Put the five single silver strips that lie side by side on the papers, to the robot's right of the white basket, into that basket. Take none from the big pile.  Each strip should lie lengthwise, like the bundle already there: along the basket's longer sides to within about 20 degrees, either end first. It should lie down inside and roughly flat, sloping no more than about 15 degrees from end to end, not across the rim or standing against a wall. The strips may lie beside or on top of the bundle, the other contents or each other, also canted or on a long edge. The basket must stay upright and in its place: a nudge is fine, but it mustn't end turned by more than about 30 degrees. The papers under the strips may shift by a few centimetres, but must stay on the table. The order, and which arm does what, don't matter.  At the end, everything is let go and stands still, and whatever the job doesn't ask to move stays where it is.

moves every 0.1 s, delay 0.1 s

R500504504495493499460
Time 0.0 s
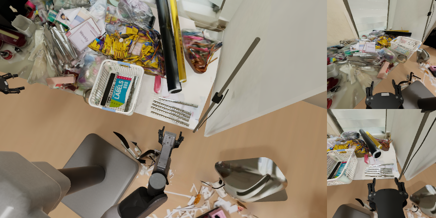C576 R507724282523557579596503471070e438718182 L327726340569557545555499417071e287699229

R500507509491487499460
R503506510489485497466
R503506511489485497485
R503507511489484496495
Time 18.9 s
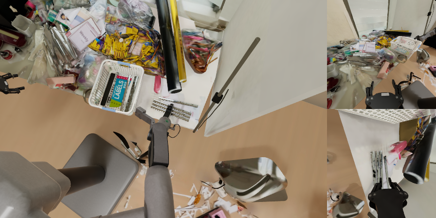C576 R507754315525575562528433569023e493653212 L327726340569557545555499417071e287699229

hold
hold
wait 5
R500505499
R500509499
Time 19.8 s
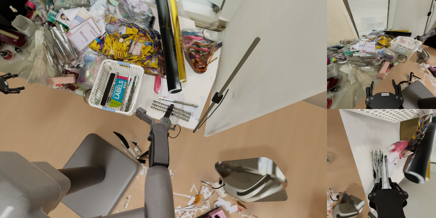C576 R508754315525574562528433569023e493653212 L327726340569557545555499417071e287699229

R499509499
R498507500
R498504501
R498502501
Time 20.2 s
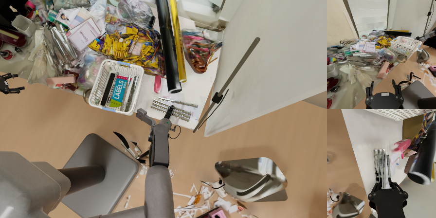C576 R508757314525574562528433569023e493655212 L327726340569557545555499417071e287699229

R497501496
R495501492
R494501488e503503486
R493501486e503503484
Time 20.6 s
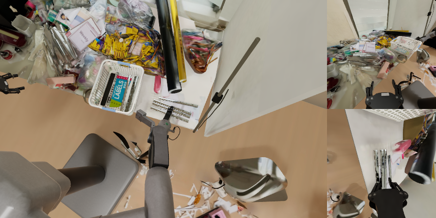C576 R507757313525574562528433569023e493655211 L327726340569557545555499417071e287699229

R495498490
R496494496
R497495498493498504500
R497497497486497508500
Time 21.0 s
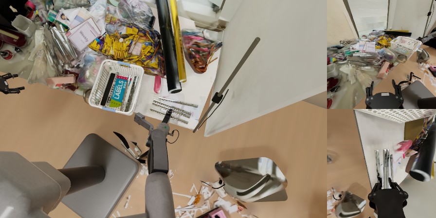C576 R505757309523576560529436571023e494655207 L327726340569557545555499417071e287699229

R501495500485498508500
R501495501485499508500
R500497500484499509500
R499497500485498509500
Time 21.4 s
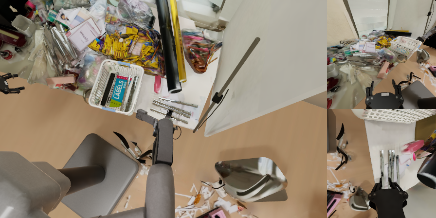C576 R504757306512589543533456583023e493651212 L327726340569557545555499417071e287699229

R500497501485499509500e491505525
R500497500485499509500
R497500500485500510500
R497501499484500509500
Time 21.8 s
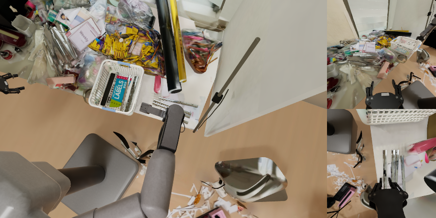C576 R504757304496598517536485592023e489652224 L327726340569557545555499417071e287699229

R498501502491500505500
R499501504
hold
R498499501
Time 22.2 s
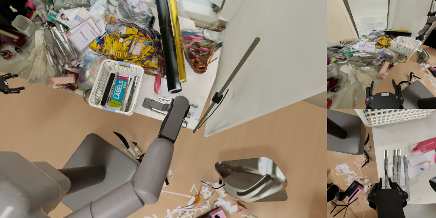C576 R504757304490599506537498593023e484656233 L327726340569557545555499417071e287699229

R498499501
R498500501
hold
hold
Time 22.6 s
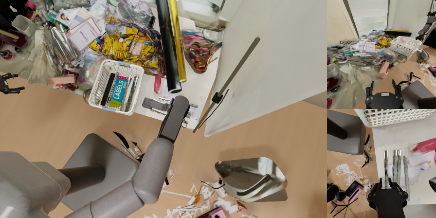C576 R504757304490599506537498593023e484656233 L327726340569557545555499417071e287699229

hold
R501503503
R503507506500499499500
R503507504
R501506500
R501506499
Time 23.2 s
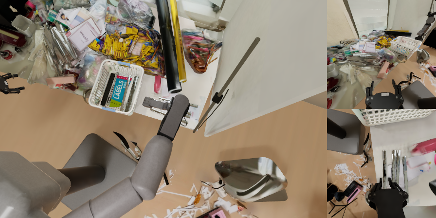C576 R504759306490599507536497593023e482658235 L327726340569557545555499417071e287699229

R501507499
R500507499
R499506497
R499504498500500500477
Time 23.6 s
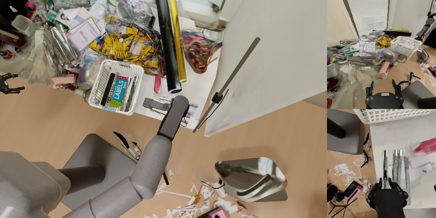C576 R504761305490599507536497593023e482660236 L327726340569557545555499417071e287699229

R499503498500500500477
R500502498500500500487
R500502498499500500487
R500502498499500500487
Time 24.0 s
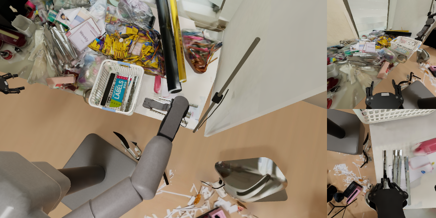C576 R504762305490599507537497593014e482659235 L327726340569557545555499417071e287699229

R501496499
R502490500
R502481501
R502476501
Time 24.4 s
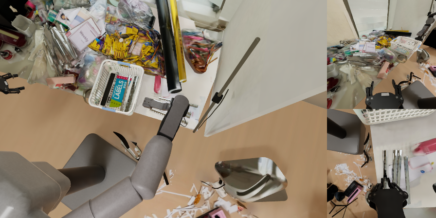C576 R504759305490599506536498593014e482658235 L327726340569557545555499417071e287699229

R501484501
R501494500
hold
hold
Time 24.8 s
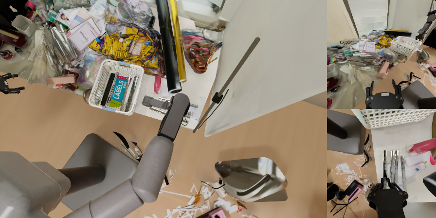C576 R504755305490599506536498593014e483655234 L327726340569557545555499417071e287699229

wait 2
R491484505501507502490
R481470510502515505490
R476461515504516507490
R476461514504516506490
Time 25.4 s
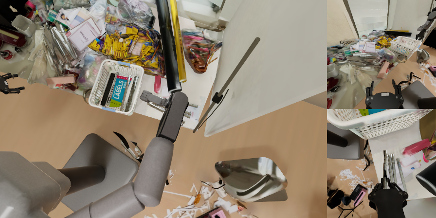C576 R499747308487599509550499587014e485651231 L327726340569557545555499417071e287699229

R475464514504517505490
R473466515505517505490
R472469515505517504490
R471472515504517504490
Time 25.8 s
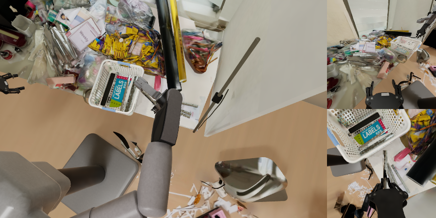C576 R490735313483597518569499572014e488645226 L327726340569557545555499417071e287699229

R470476516504516503490
R471480515503515502490
R479488509502509502490
R477492510502510502490e500513501
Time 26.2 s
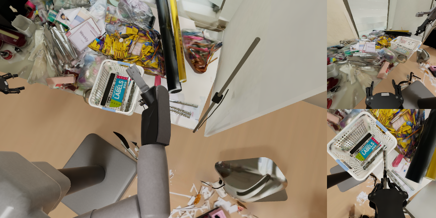C576 R478724319485595527586499551014e489644223 L327726340569557545555499417071e287699229

R473492513502515502490
R474494510501509502490
R474498511500509501490
R470499515501514501490
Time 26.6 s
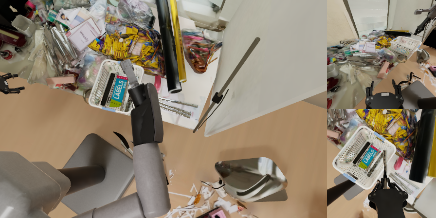C576 R470721324490594532594498535014e489650225 L327726340569557545555499417071e287699229

R469501511501509502490e493507513
R473503511500510501490
R472502515500514499490
R472504512499511501490e489497520
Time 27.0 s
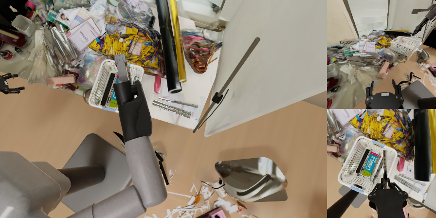C576 R460721329495594534599499517014e485654230 L327726340569557545555499417071e287699229

R472509512498511501490e486488523
R477511515498514498490
R478511512498511499490
R482519508497508499490
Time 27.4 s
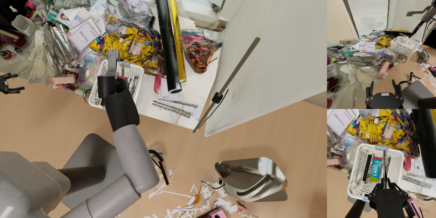C576 R448724334500595532600501498014e479654240 L327726340569557545555499417071e287699229

R486529507496508500490
R483535506494508501490
R490537503494506501490
R496538501494503501490
